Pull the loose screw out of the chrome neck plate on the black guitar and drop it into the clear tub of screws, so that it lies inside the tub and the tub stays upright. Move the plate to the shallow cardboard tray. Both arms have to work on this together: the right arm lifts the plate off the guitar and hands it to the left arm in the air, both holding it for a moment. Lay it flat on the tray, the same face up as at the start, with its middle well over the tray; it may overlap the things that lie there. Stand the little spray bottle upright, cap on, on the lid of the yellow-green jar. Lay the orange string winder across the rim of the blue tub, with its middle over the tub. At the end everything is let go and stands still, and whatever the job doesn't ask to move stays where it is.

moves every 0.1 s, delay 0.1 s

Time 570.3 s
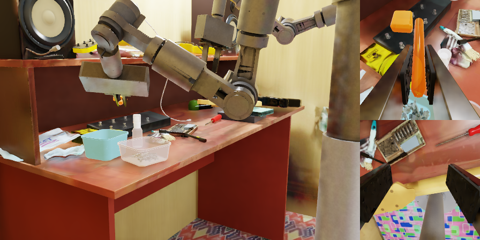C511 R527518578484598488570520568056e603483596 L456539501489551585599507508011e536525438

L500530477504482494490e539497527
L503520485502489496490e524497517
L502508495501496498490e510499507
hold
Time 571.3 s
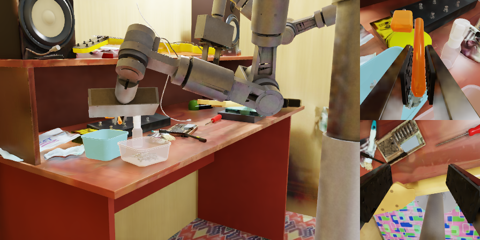C511 R527518578484598488570520568056e603483596 L457549492477548584596501526011e549525445

L501504490499500501490
L501508493e505506485
L500512494e505506483
L501514494
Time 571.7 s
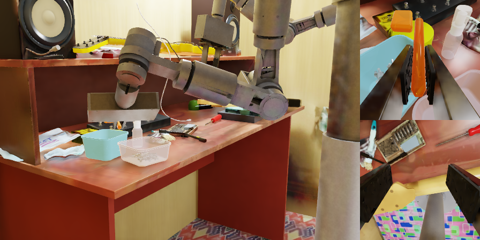C511 R527518578484598488570520568056e603483596 L457552489476549584596502526011e550527441

L500507497500500500516
L500502499500500500516
L500500500500500500508
hold
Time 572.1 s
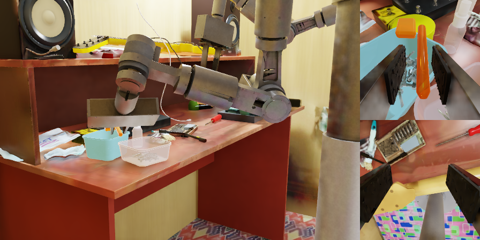C511 R527518578484598488570520568056e603483596 L457554488476549584596502526026e550527439

hold
hold
L500487500
L500473500
L500469500500500500534
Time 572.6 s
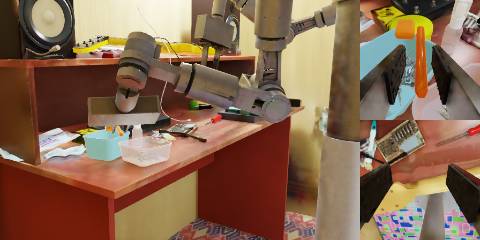C511 R527518578484598488570520568056e603483596 L457547488477549584596501526036e549527439

L500470501501500500534e492500498
L500483500500500500515e496501496
L500496500
hold
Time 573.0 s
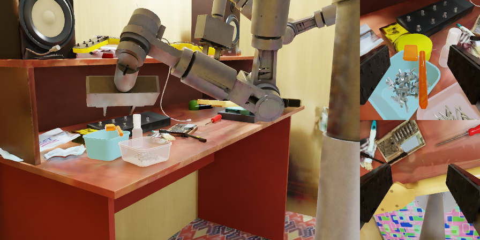C511 R527518578484598488570520568056e603483596 L457540488476549584596502526061e547527440

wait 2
Le500500500
L500498503501500499500e498500500
L500497506501500497500e496500499
L500496509500501496500e494500499
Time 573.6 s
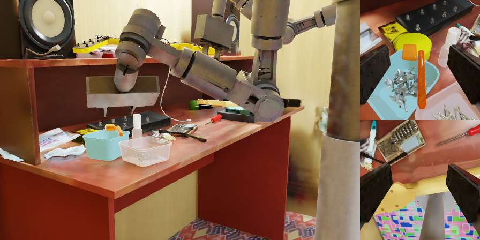C511 R527518578484598488570520568056e603483596 L457540490478549584596498526061e546527439

L501494513500501496500e491499499
L501493515500501495500e490499499
L502492517499502493500e487499499
L502491519498502493500e485498498
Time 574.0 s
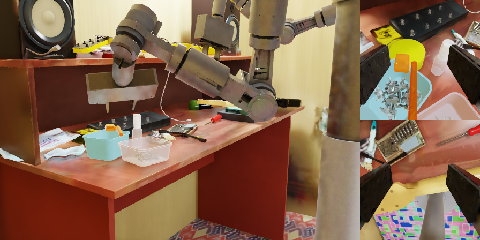C511 R527518578484598488570520568056e603483596 L458537496483551585596490525061e542526439

L503491520498501492500e485498498
L505491521498501491500e484497498
L505491522497501491500e482497499
L506491522496501491500e481496499
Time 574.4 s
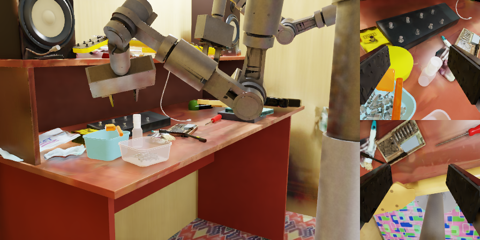C511 R527518578484598488570520568056e603483596 L460533506493556583594476524061e534525438

L508491522495500491500e480495499
L509492521494500490500e479495498
L509493520493499490500e478494498
L510494519492498491500e478493499
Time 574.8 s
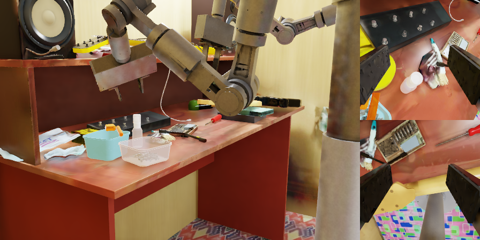C511 R527518578484598488570520568056e603483596 L465530515501564577589464528061e525523438

L511496518491497491500e478493499
L511497516490496491500e477492499
L511498513490496492500e477491499
L511500511489495493500e478490499
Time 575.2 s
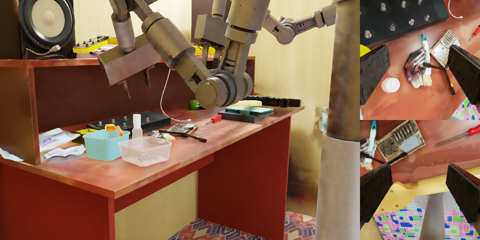C511 R527518578484598488570520568056e603483596 L470529522506574567581457539061e516519437

L511501509488493494500e478490499
L510502507488492495500e478489499
L510504505488492496500e479489499
L509505502488491497500e479488500
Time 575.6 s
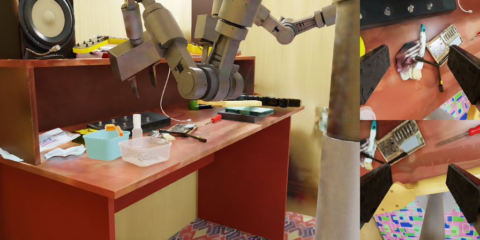C511 R527518578484598488570520568056e603483596 L475530525506584554571459557061e507515437

L507505500488490498500e480488500
L506506498488489500500e481488500
L505507496489488501500e482488499
L503508494490488501500e483488499
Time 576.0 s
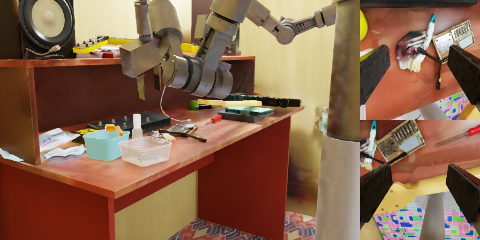C511 R527518578484598488570520568056e603483596 L478533524500591541561468573061e500510437

L502508493490488502500e483487499
L501507492491488503500e484487500
L499507491492488504500e486488499
L498507490493488504500e487489499
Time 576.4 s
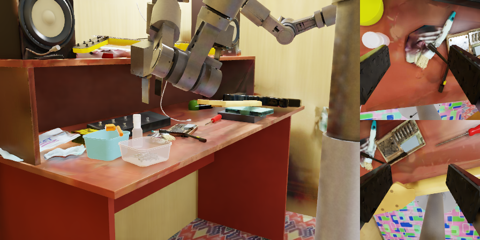C511 R527518578484598488570520568056e603483596 L478537521490596527546480587061e493505437

L498507489493489505500e488489499
L497506489494490505500e488489500
L496505489495490505500e490490499
L496505489496490505500e491491499
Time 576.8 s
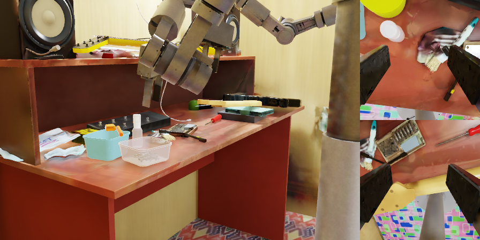C511 R527518578484598488570520568056e603483596 L477540515479597515530492595061e488501437

L496505490497491505500e492492499
L496504491497493505500e493493499
L496503492497494505500e494494500
L497502493498494504500e495495500
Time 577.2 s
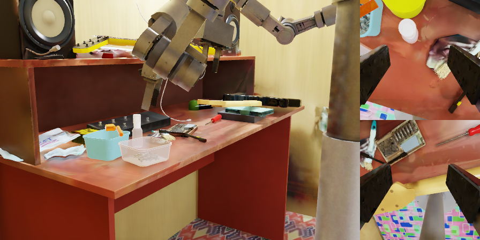C511 R527518578484598488570520568056e603483596 L476541512472596509521497598061e485498437

L498502494499496503500e496496499
L498502496499497502500e497497498
L498501498e498498500
Le500500499
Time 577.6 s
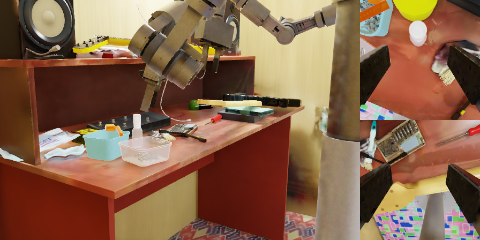C511 R527518578484598488570520568056e603483596 L475542510469595506516499599061e484497437

hold
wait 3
L498505500
L496511500
L495513501e514517497
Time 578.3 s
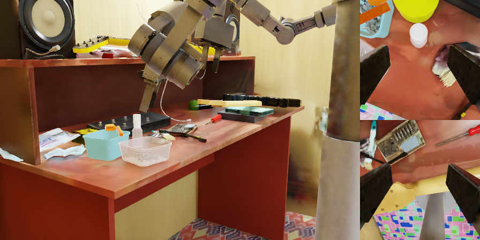C511 R527518578484598488570520568056e603483596 L474544511469595506516499599061e485498436

L494513501e518520498
L498510500
L497509500
L496511501
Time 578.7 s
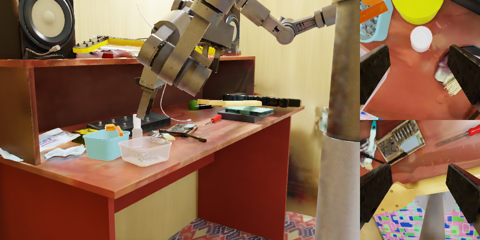C511 R527518578484598488570520568056e603483596 L472549511468595506516499599061e490503435

L495513501e513513498
L494514500e515515498
L496514501
L496513501
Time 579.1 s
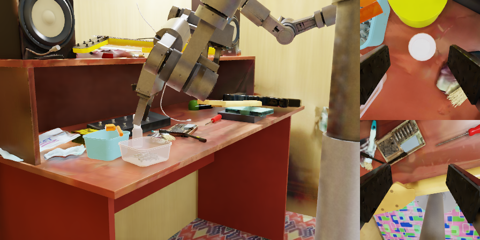C511 R527518578484598488570520568056e603483596 L469554511468595505516500599061e493506434

L496510501
L495511500e508507498
L495513500e509509498
L496514500
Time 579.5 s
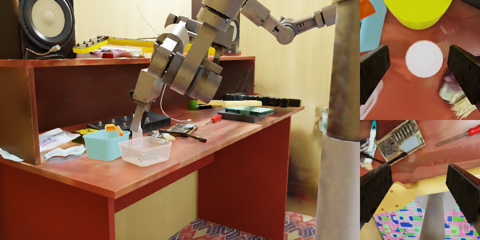C511 R527518578484598488570520568056e603483596 L467559511468595505516500599061e494507433

L496511501
L497505501500500500462
L499501500500500500462
L500500500500500500480
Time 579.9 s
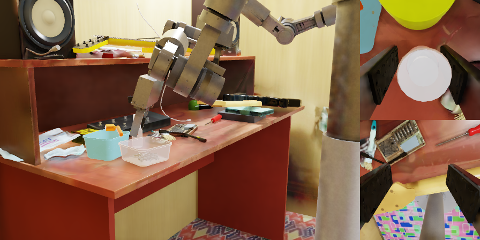C511 R527518578484598488570520568056e603483596 L466561511468595505516500599028e495508433

L500500500500500500495
L500500500500500500495
L500500500500500500495
L500484500500500500505
L500468500
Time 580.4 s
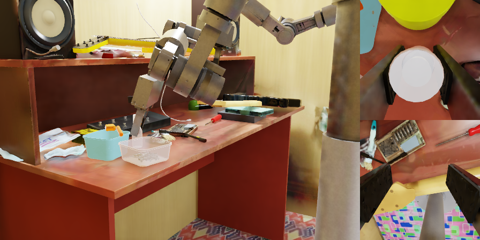C511 R527518578484598488570520568056e603483596 L466560510469595504515501599028e494507434

L499463501
L500466500
L500481501
L500495501
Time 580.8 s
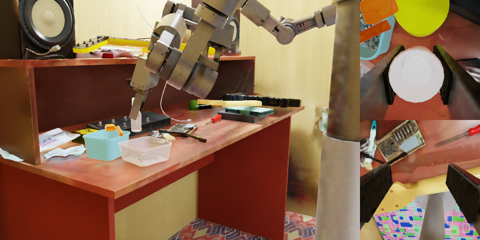C511 R527518578484598488570520568056e603483596 L466546511468594505515500599028e492504437

hold
hold
L500496504502500499500e504503501
L500487512506500498500e514510508
L499479516510500497500e526516515
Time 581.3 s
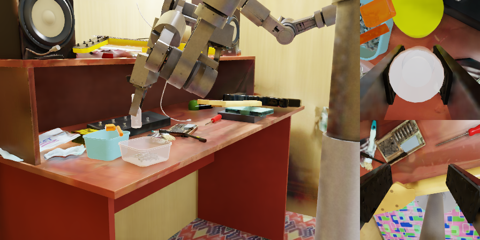C511 R527518578484598488570520568056e603483596 L465543514470595511516494599028e497507440

L498478512511499495500e534519518
L498485505510497495500e533516518
L500492501506497496500e523511512
L501498500502499498500e510504506
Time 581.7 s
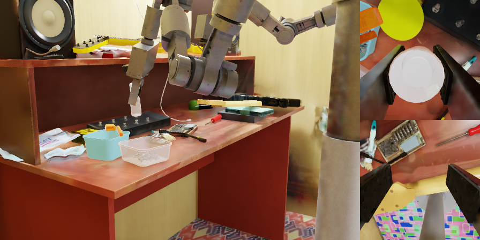C511 R527518578484598488570520568056e603483596 L465537516475595520513482598028e505511445

hold
hold
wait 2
L496500503500504502500e493497495
L486500509498516506500e473488483
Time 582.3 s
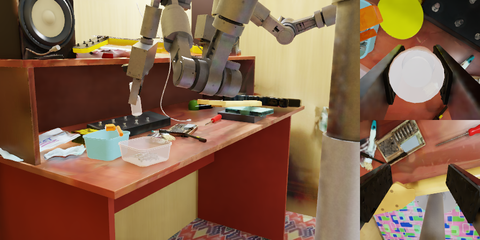C511 R527518578484598488570520568056e603483596 L464537518474594522519482597028e500509441

L476504510495527509500e451475469
L471510503492531509500e440463458
L471517489490529506500e442456455
L474518479491523503500e454459459
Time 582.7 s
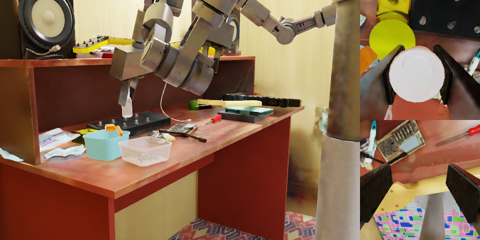C511 R527518578484598488570520568056e603483596 L453542518475594523559496580028e485499430

L482513481494513501500e473472472
L492505491498504501500e489488489
L498500498
hold
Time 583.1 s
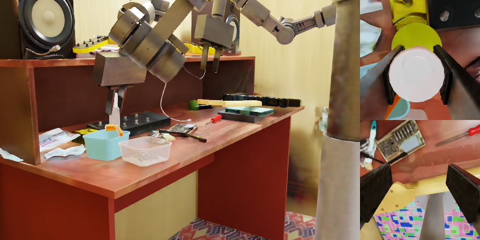C511 R527518578484598488570520568056e603483596 L449545513475594521565500576028e477491422

hold
hold
L497505502
L493509503
L491510503
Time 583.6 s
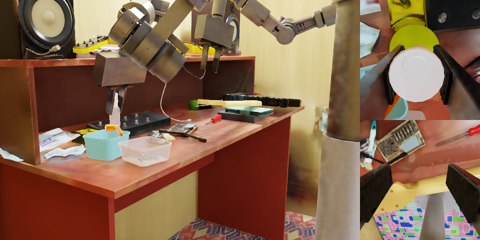C511 R527518578484598488570520568056e603483596 L448546514475594522565500576028e477491422

L494507502
L497507501
L498508500
L500505500500500500529
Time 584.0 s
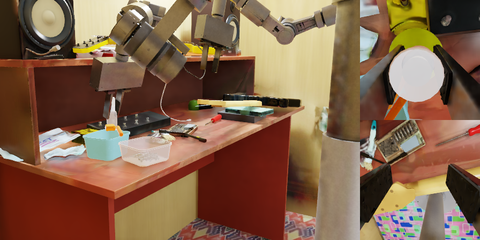C511 R527518578484598488570520568056e603483596 L447550515475594522565500576035e477492423

L500501500499500500529
L500500500500500500513
hold
hold
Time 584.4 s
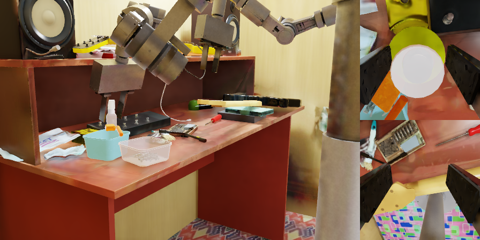C511 R527518578484598488570520568056e603483596 L447550515475594522565500576056e477492422

hold
L504489496
L509479492
L513469488
L516462486
L513468488
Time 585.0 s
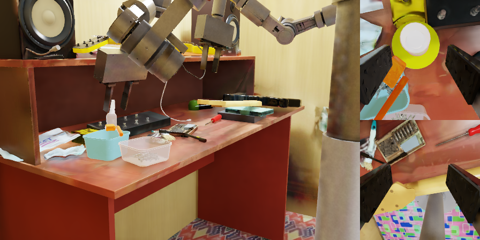C511 R527518578484598488570520568056e603483596 L452539511475594522565500576056e476490421

L510475491
L505487495
L501497499
hold
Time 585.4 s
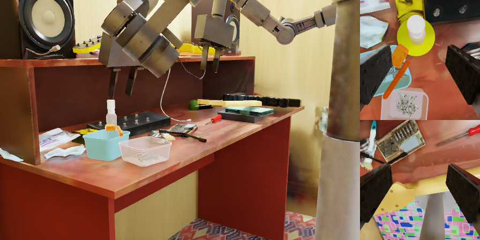C511 R527518578484598488570520568056e603483596 L455532508475594522566500575056e474488420

hold
hold
hold
hold
